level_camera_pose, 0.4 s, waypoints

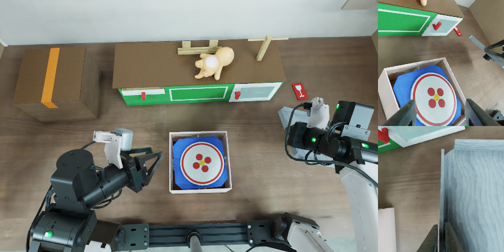R 297 626 219, -21 84 51, 95 29 -9, 3. L -85 535 128, 68 43 59, 71 -58 -39, 41. Camera 791, 0 94 35, 100 0 0
R574656305479584551595529491003 L479634282568543559571442461041

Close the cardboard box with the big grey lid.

R543634310454585526581552474000 L489634288574523563554424464044
